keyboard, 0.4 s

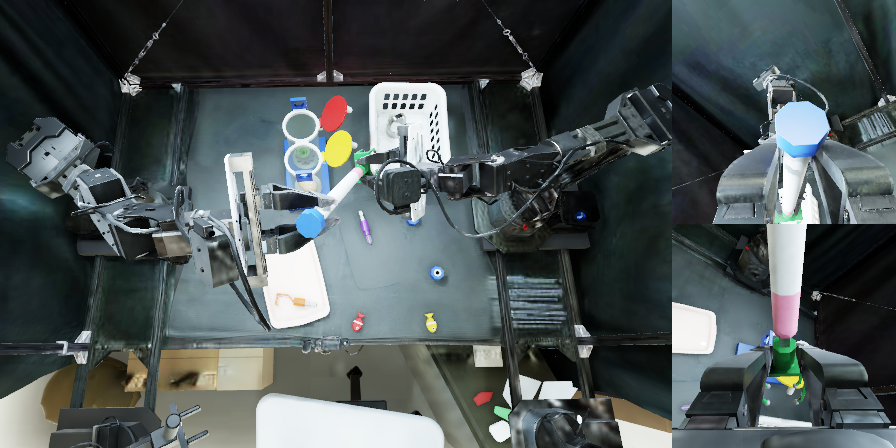R 44 628 287, -82 50 27, -9 -58 81, 20. L -9 442 149, 99 8 12, 5 57 -82, 12. Camera 1021, 0 96 29, 100 0 0

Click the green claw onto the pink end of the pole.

R> a3 r10 s11 q1 j1 x20 L> d7 f12 w10 q1 j1 x12
